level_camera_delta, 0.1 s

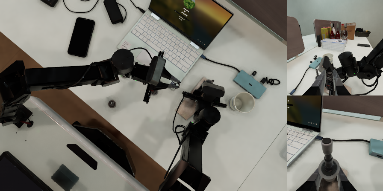R 256 864 152, 28 34 90, 95 0 -30, 26. L 105 680 121, 95 0 -30, -30 0 -95, 13. Camera 889, 0 99 12, 100 0 0

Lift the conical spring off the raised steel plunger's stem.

R501500501501500499474 L505500498500500500494
